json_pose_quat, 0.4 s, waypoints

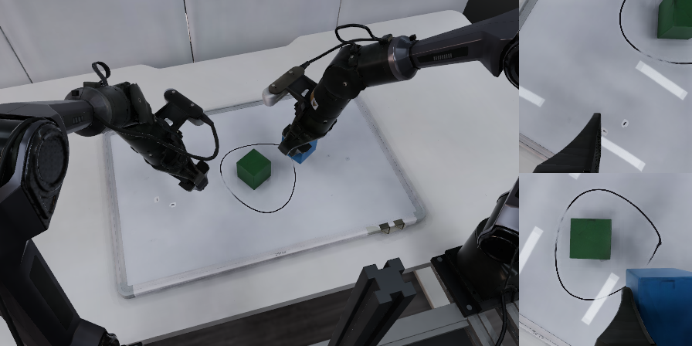R 304 -100 126, 26 17 -95, 52 -85 -1, 49. L 307 127 125, 17 -28 -95, -85 -53 1, 98. Camera -193 132 774, 56 -17 -81, -30 -96 0
{"right": {"position": [0.304, -0.100, 0.126], "rotation": [0.048, -0.950, -0.268, -0.151], "gripper": 0.049}, "left": {"position": [0.307, 0.127, 0.125], "rotation": [0.084, 0.863, -0.477, 0.143], "gripper": 0.098}}

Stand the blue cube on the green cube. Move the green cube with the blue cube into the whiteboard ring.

{"right": {"position": [0.307, -0.065, 0.128], "rotation": [0.047, -0.950, -0.268, -0.154], "gripper": 0.035}, "left": {"position": [0.302, 0.161, 0.129], "rotation": [0.086, 0.863, -0.478, 0.138], "gripper": 0.099}}
